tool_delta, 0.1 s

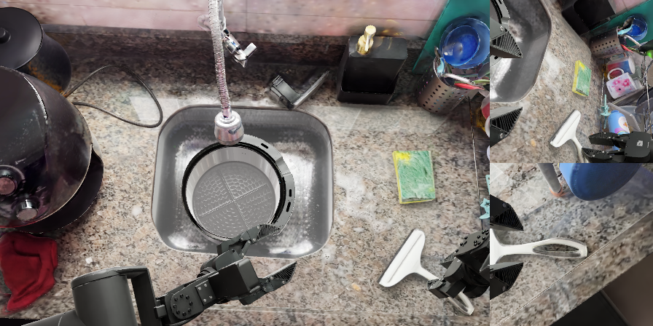R 365 946 82, -1 100 1, -64 0 -77, 41. L 67 877 129, 74 51 44, 42 16 -89, 62. Camera 999, 0 95 31, 100 0 0

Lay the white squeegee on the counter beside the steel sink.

R501501525500501500499 L500500500500500500499
